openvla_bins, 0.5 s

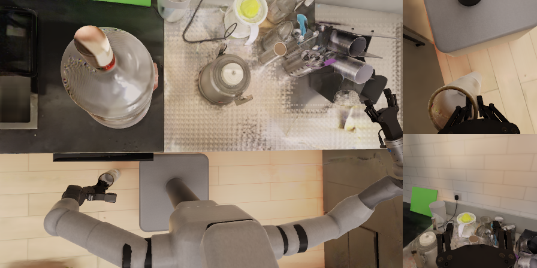R 546 -114 780, -45 -89 -8, 87 -45 20, 72. L -507 282 1351, 21 2 98, -20 98 2, 11. Camera 1139, 22 -3 -97

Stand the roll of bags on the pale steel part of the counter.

128 128 128 128 128 128 255 130 135 95 113 135 177 0
